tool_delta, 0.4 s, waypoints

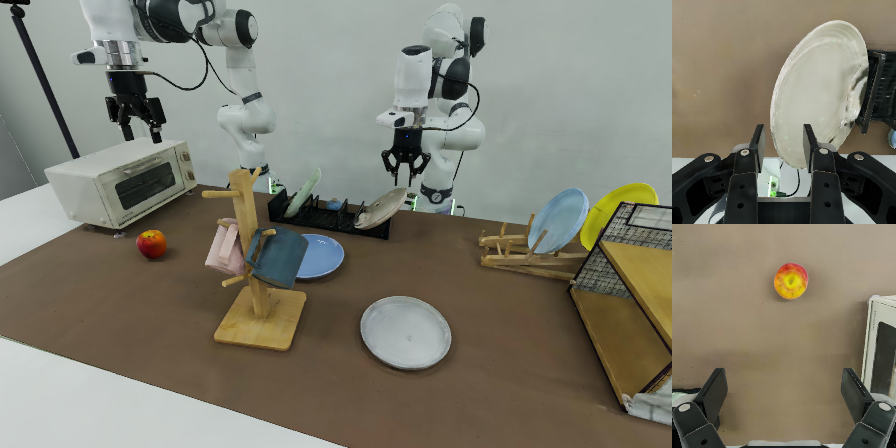R -481 221 781, 0 100 -6, -94 3 33, 88. L 199 362 862, 2 100 0, -96 1 27, 36. Camera 529, 0 51 86, 100 0 0

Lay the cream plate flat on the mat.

R500500500 L498489502504501498499
